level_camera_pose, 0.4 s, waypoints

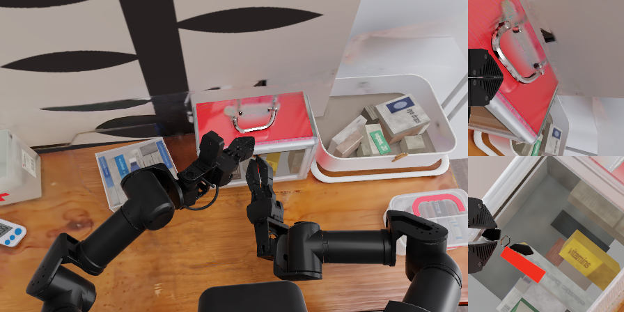R 55 1025 515, -12 2 99, -77 63 -10, 17. L 32 965 546, 55 43 71, 79 0 -61, 0. Camera 1231, -1 89 46, 100 1 0
R514756379488502599423563490017 L508741387555543571579500439000

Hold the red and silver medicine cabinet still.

R514756379488502599423563489034 L507748384554549568578500438000
